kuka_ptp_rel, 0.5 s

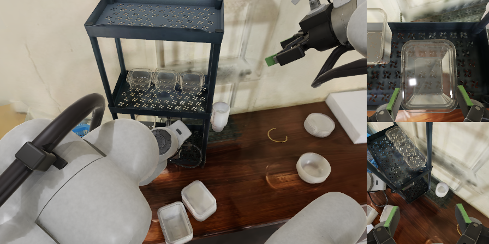R joints 23 -54 -33 -139 6 122 -48, 421 -348 521, 52 48 -71, 67 -74 0, 90. L joints 90 -27 -132 -142 2 190 -39, 466 -61 105, 54 -15 -83, -23 -97 2, 89. Camera -117 -2 925, 64 -12 -76, -18 -98 0

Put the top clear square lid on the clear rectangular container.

R: GRIP(90.8)
L: PTP_REL {A1 0.39, A2 -0.69, A3 -0.20, A4 0.43, A5 0.17, A6 0.90, A7 -0.14}
L: GRIP(78.5)
